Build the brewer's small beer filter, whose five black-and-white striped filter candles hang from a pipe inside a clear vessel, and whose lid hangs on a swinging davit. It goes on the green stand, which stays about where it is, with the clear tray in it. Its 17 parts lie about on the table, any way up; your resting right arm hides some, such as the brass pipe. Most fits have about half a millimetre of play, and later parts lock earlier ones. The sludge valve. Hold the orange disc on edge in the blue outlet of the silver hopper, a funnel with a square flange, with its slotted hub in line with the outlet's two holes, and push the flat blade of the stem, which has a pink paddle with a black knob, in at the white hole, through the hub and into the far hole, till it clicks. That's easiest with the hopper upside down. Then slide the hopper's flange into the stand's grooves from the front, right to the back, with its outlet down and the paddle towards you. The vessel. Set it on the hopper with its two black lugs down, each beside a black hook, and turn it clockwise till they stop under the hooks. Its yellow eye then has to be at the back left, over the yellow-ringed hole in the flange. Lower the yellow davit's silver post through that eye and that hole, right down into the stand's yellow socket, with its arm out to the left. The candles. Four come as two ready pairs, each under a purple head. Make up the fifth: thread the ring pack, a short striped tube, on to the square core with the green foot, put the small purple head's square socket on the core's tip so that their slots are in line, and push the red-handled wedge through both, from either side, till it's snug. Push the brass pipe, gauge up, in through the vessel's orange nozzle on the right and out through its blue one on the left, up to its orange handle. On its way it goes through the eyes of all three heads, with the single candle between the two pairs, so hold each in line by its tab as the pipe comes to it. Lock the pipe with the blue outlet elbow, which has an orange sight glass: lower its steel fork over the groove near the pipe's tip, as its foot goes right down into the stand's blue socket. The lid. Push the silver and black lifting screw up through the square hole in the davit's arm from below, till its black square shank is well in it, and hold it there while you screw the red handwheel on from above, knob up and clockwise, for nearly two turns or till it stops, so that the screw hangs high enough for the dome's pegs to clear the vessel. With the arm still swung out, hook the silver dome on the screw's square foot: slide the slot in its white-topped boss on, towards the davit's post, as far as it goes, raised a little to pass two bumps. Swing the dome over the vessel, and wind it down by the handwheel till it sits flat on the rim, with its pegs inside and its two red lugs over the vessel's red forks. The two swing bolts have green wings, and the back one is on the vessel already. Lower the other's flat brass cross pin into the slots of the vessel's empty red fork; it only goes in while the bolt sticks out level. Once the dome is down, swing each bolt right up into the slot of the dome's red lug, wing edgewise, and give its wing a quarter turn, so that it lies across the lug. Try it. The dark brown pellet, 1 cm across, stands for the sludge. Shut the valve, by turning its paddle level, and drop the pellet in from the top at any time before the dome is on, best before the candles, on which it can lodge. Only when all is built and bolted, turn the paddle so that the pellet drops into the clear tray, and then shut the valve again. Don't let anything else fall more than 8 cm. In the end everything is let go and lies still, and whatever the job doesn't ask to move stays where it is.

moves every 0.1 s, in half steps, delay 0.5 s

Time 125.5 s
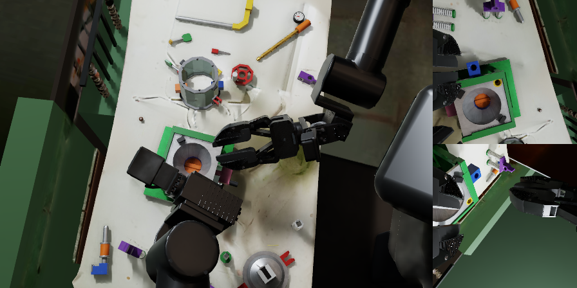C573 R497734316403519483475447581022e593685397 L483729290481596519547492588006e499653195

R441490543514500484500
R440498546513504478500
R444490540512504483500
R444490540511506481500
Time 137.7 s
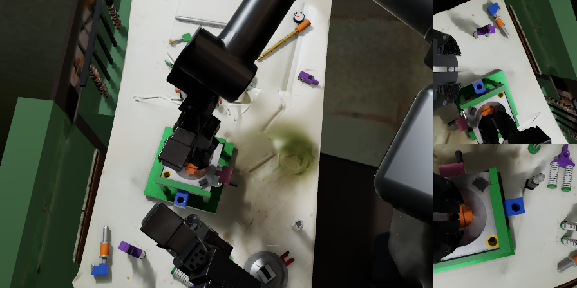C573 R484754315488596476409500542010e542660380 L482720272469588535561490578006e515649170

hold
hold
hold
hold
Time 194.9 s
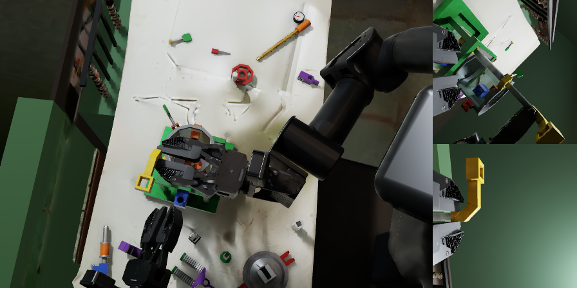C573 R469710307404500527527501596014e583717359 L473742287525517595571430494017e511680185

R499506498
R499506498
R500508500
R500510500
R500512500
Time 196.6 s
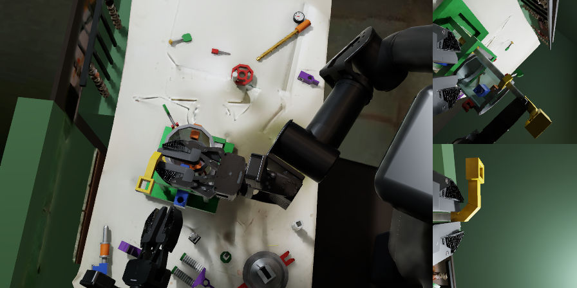C573 R469715308404500527527501596014e583717359 L473742287525517595571430494017e511680185

hold
hold
R502502499500498500514
R502502499500498500510
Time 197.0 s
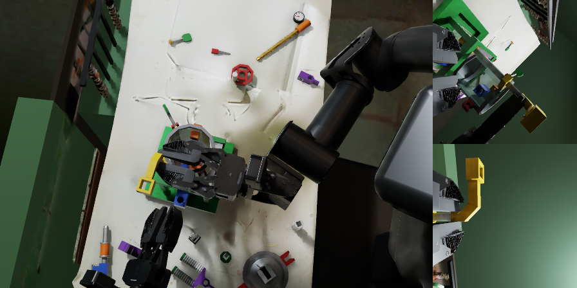C573 R469718308404500527527501596014e584717359 L473742287525517595571430494017e511680185

R502502499500500500508
hold
hold
hold
hold
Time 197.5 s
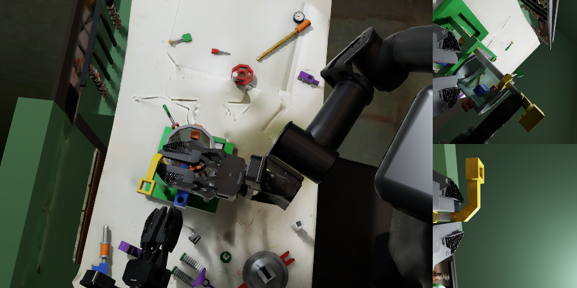C573 R469718308404500526526501596018e584717359 L473742287525517595571430494017e511680185

hold
hold
hold
hold
R508500498 L508500489500506509500
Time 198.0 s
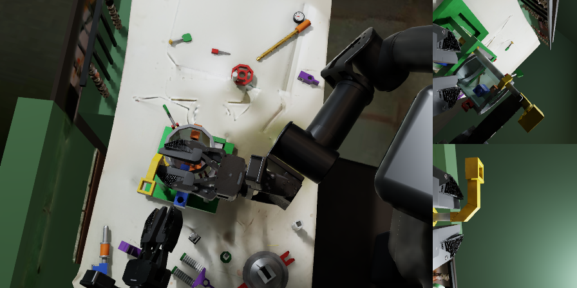C573 R469718307404499526526501596022e584717359 L473742287525517595571430494017e511680185

R516500496 L516500478501514515500
R520500494 L522500469500520522500
R521500494 L522502464500522527500
R535500489 L526502462502522526505
R549500486 L526502462502522526505
R533500490 L527506461502522526506
R511500495e497496508 L526508462502522526500
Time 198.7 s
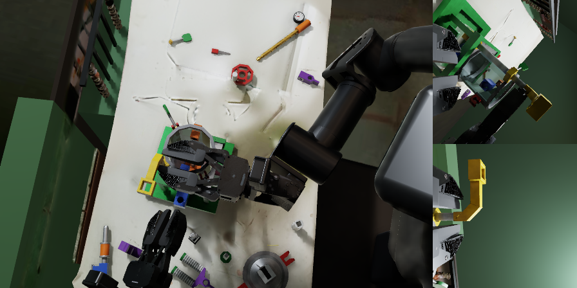C573 R471718307404500527527501596022e585717359 L476742285531519593576436488017e512679184

Re492496506 L528514463500524527500
R497496499 L527516464500524527500
L526520462502522526500
L525526460502522526500
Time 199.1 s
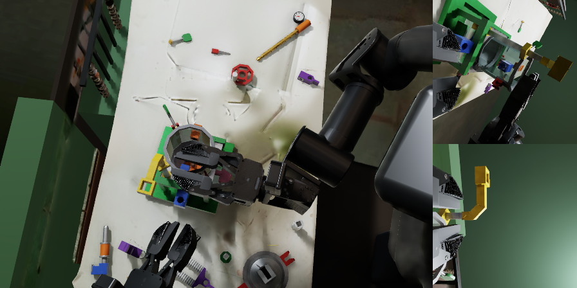C573 R478718305404499527527500596022e588718360 L482742277542524587584452473021e512678182

L527534460500522527505
L526534462501522524505
L516522474500512513500e511512495
L512520480499510512500e511512495
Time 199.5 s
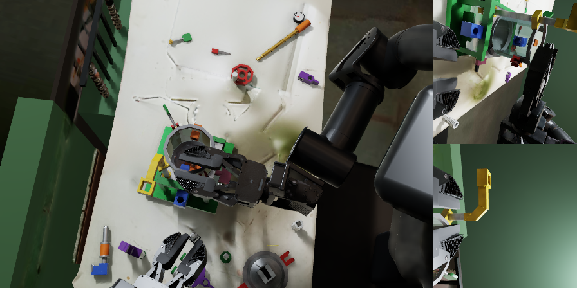C573 R479719305404500526526501596022e588717360 L487745271550531581585467459023e513677180

L512518480501512515500
L514518479501512515500
L509516482501508511500
L508514485500506509500
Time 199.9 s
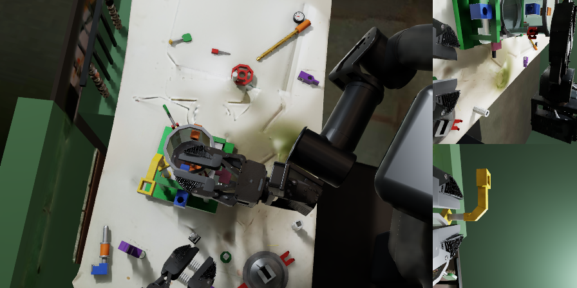C573 R479718305404500526526501596022e588717360 L493751263556541572582485444027e514678179

L507512487499506507500
L507508487501506506500
L507510487501506506500
L507510487498506505500
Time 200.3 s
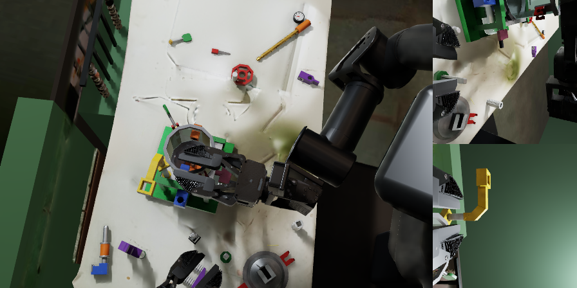C573 R479718305404500526526501596022e588717360 L495754260558546567578494438028e516680179

L506510490498504505500
L502504495
L500502496
hold
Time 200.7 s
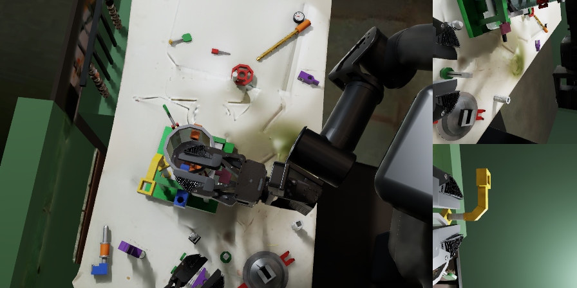C573 R479718305404500526526501596023e588717360 L497756258558548565576498435028e516680179

hold
hold
hold
L512514510
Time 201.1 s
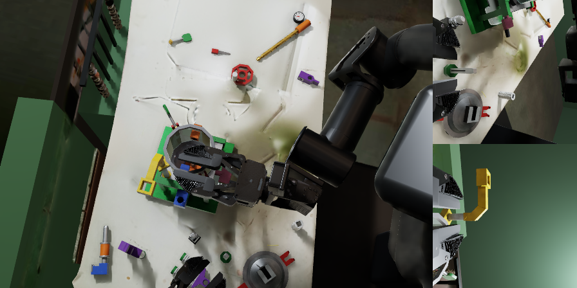C573 R479718305404500526526501596023e588717360 L498758257558551564574500432028e516680178

L521526519
L525526523501500497500
L521520519
L512512510
L510510511
L509508513
L511508512
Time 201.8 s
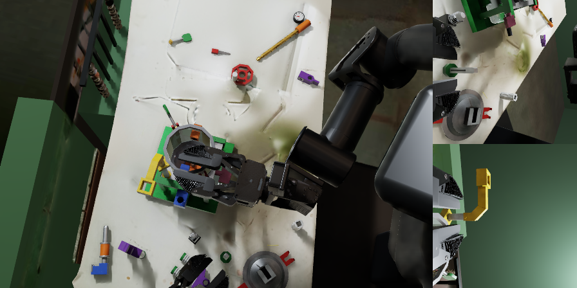C573 R479718305404500526526501596023e588717360 L500761259558551564574500433028e517681179

L510506511
L510506511
L511506512
L510506511
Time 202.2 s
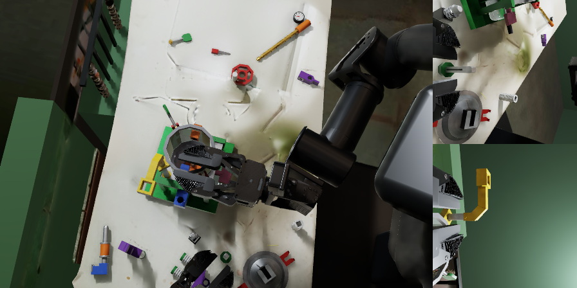C573 R479718305404500526526501596023e588717360 L502763261558550564574500433028e517683180

L506504508
L503502505
hold
hold
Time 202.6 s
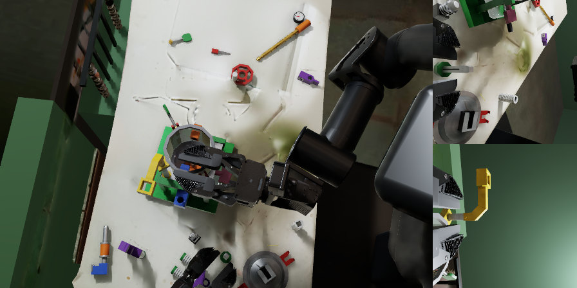C573 R479718305404500526526501596023e588717360 L504765263558550564574500433028e517684181

hold
L500500500500500500472
L500500500500500500472
L500500500500500500480
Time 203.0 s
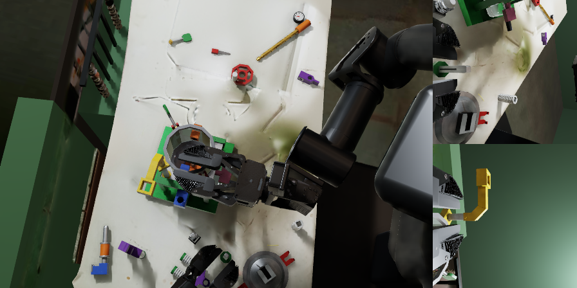C573 R479718305404500526526501596023e588717360 L505766264558550564574500433028e517684181

L500500500500500500491
L500500500500500500491
L500500500500500500491
hold
hold
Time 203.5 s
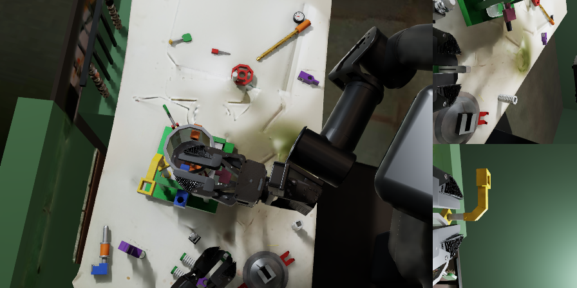C573 R479718305404500526526501596023e588717361 L505766264558550564574500433010e517684181

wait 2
R506484526 L502472504
R514470549 L505444504
R514462554 L513436520503506501491
R514468545 L524444539503512501491
R512476537 L528454542501514502491
R507486519 L530470545501514502491
R502496504 L538482553500518500491
L538488553502516499491
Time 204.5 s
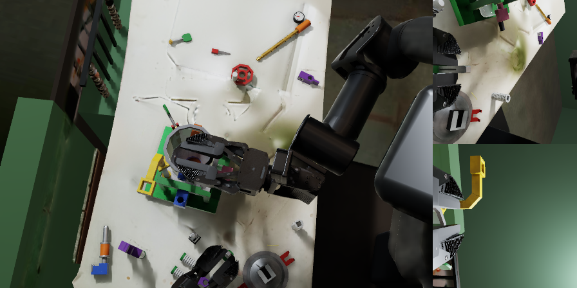C573 R480715311404500526526500596023e589715366 L506760265559550563573499432010e517681178

L533504548503514501491e489524535
L530520541500514500491
L528520537500512500491
L520516530500508500491
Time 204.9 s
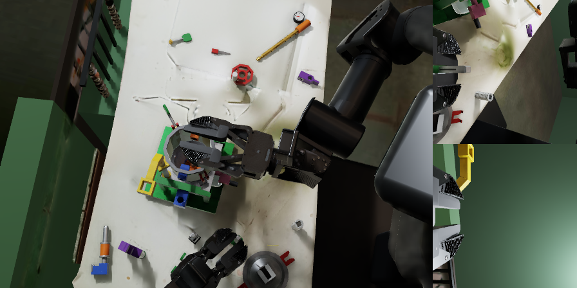C573 R482711317404499526526500596023e592712372 L512752273564551557567499426010e515678179

L515516521500506500491
L514514518500506500491
L512510514
L510508511502504499491
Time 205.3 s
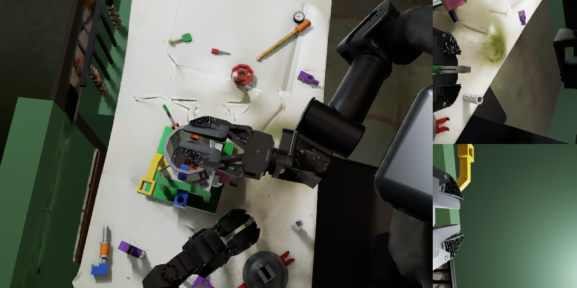C573 R482711317404499526526501596023e592712372 L519754283570550550559500419010e512682187

L506508508
L507508510500504500491
L507506510
L507506510500504500491
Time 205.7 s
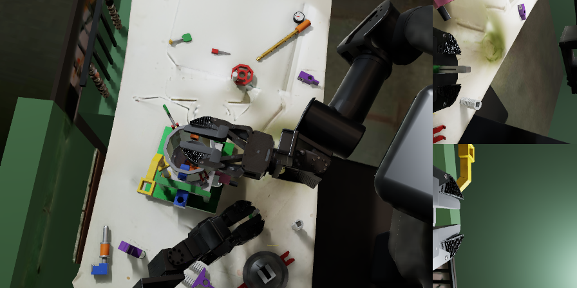C573 R482711317404500526526501596023e592712372 L522757287572551547555500417010e511685192

L505504506
L504500503
hold
hold
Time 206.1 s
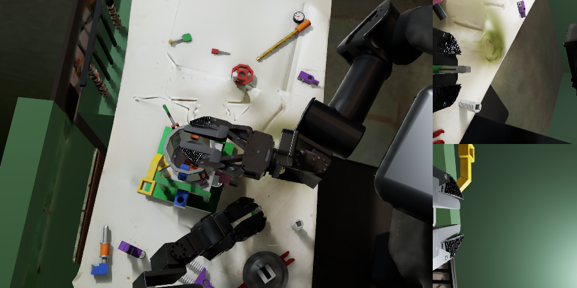C573 R482711317404500526526501596023e592712372 L523759289573550546554500416010e510686194

hold
L501508502
L503516501501502502491
L502518499
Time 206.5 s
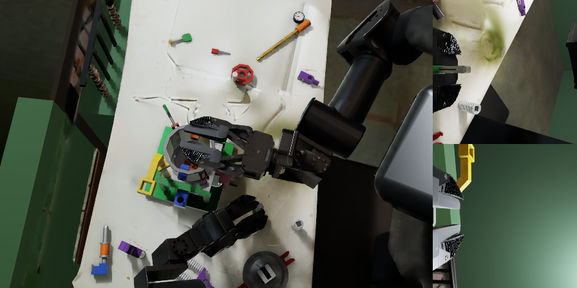C573 R482711317404500526526501596023e592712372 L524760290574551545552500415010e510687196

L500510500
L501508502
L501510502498502501491
L501512502
L500510500
L500510500
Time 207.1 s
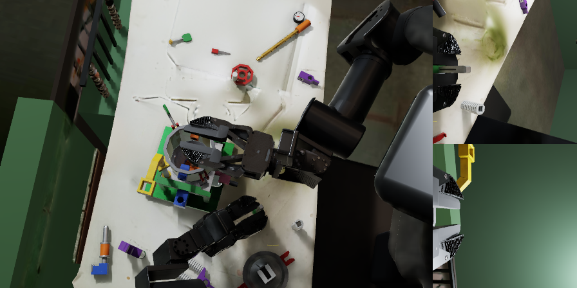C573 R482711317404500526526501596023e592712372 L524763290574551544551500414010e510688197

L500506500
hold
hold
hold
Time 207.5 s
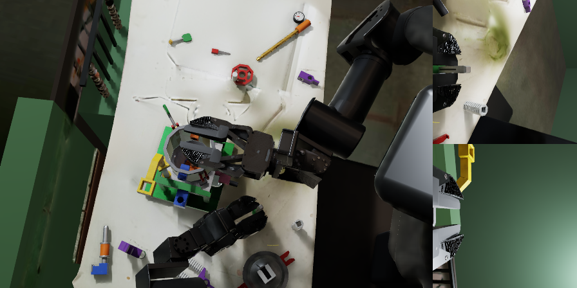C573 R482711317404500526526501596023e592712372 L524765290574552543551500414010e510689199

L500502500500500500514
L500502500501500502514
L500500500501500502512
L500496500500500500505
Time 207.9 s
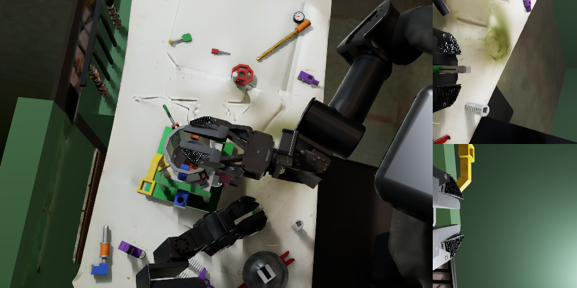C573 R482711317404500526526501596023e592712372 L524765290574552543551500414010e510690199

hold
hold
hold
hold
hold
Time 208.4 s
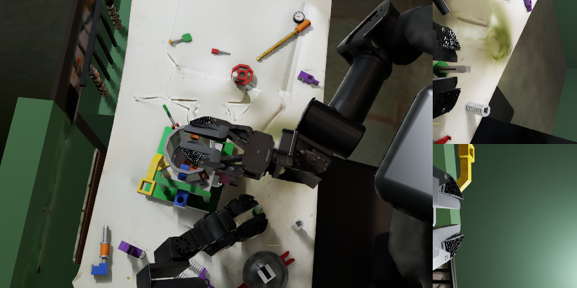C573 R482711317404500526526501596023e592712372 L524766290574552543551500414022e511690199

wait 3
R507484523 L491494496
R514470549 L483488488
R516458562 L469476484
R516458557 L464468482
R510472533e501466538 L481450485499500507500
R503488510e491482518 L504436487496502513500
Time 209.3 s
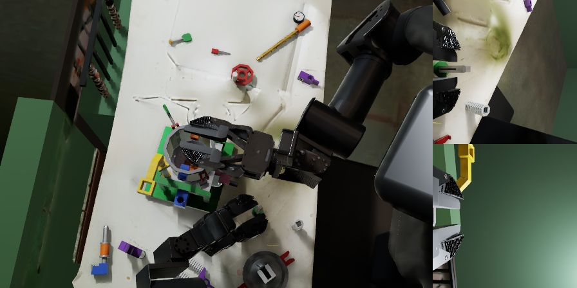C573 R482711318404500526526501596023e592711373 L524765290574552543551500414022e510689199

R501496497 L511444490496504513500
L519448493494506514508
L529444492491506518508
L532442493494506519506
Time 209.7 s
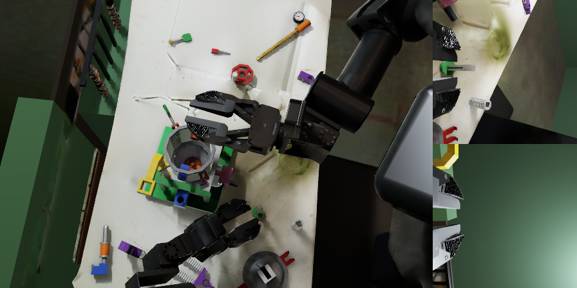C573 R485704328404500527527500596023e596704382 L519760286573553543551500414022e509686196

L541462488491508522507e505472470
L552480487487510527505e505478479
L550510492489510526508
L539532493491508522506
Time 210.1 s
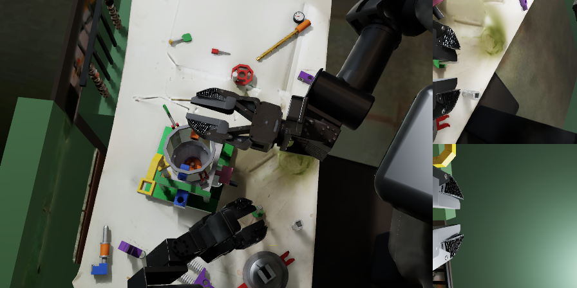C573 R485704329404500526526501596023e595702384 L523749284569561538549500413026e509677188

L534540492492506515505
L525528496496504511500
L519524497497504508500
L517522498496504506500
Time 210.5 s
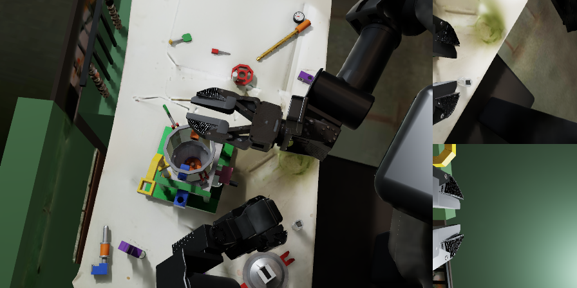C573 R485704329404500526526501596023e595702384 L532743282559575529544500410033e509671182

L516520501496502506500
L512516501498502505500
L512512501
L509512500499502503500
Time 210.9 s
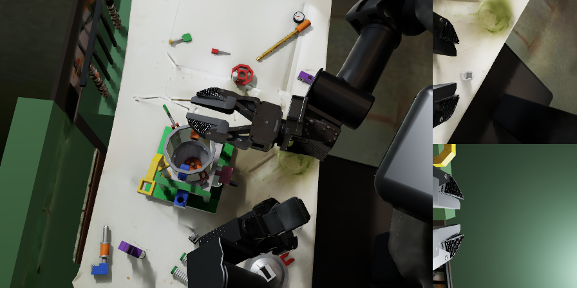C573 R485703329404500526526501596023e595702384 L537749280552582524541500409038e509671183

L509512500498502505500
L510510502
L508508503499502503500
L504506503
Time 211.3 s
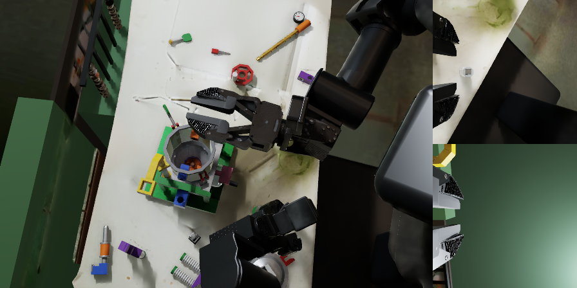C573 R485703329404500526526501596023e595702384 L539753280549585521540500408038e508672185

L504502503
hold
hold
hold
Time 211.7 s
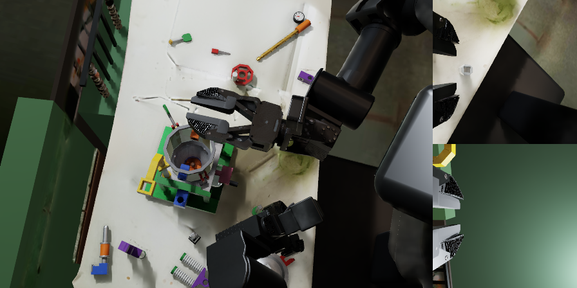C573 R485703329404500526526501596023e595702384 L541755279547586520539500408038e508673186

hold
L510520506
L515534508
L518538504
L513530504
L508518503500498500500
L505514502
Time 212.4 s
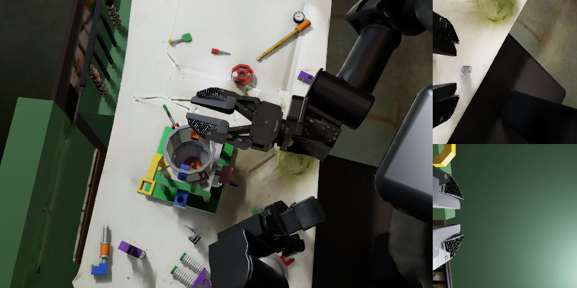C573 R485703329404500526526501596023e595702384 L541756279546587519539500408038e508673186

L505516502
L505516502
L504514503
L504512503
